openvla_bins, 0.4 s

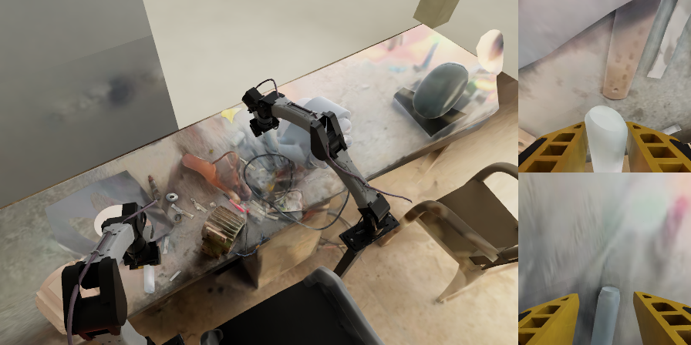R 20 -183 1335, -1 18 98, 87 -49 10, 49. L -348 287 1011, 0 61 79, 98 -16 13, 31. Camera 1037, 2 -57 -82

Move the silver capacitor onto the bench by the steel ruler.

131 137 133 123 132 126 129 128 132 132 129 128 128 54
